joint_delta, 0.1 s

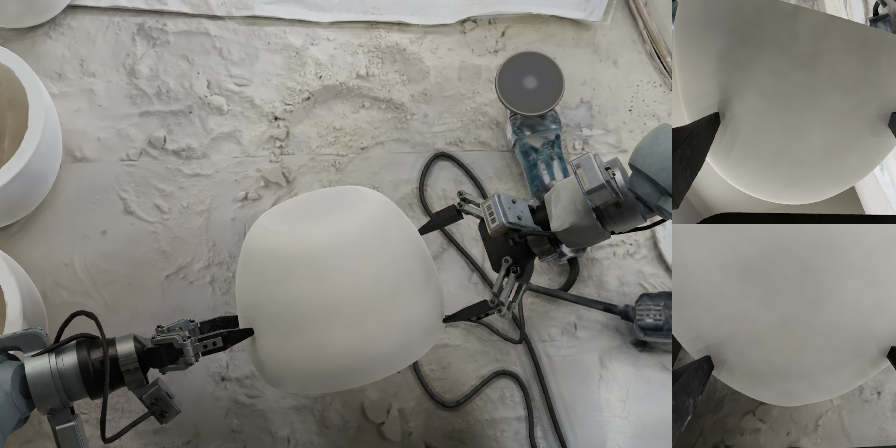R joints -33 27 -38 79 46 17 -63, 327 -165 251, -7 90 -44, 98 -1 -18, 101. L joints 42 -47 35 -66 99 -22 -67, 327 32 245, 2 -100 -1, 33 2 -94, 101. Camera 91 -2 1461, 26 -7 -96, -25 -97 0

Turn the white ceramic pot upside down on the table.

R509497503548448514542500 L478485506495539529482500
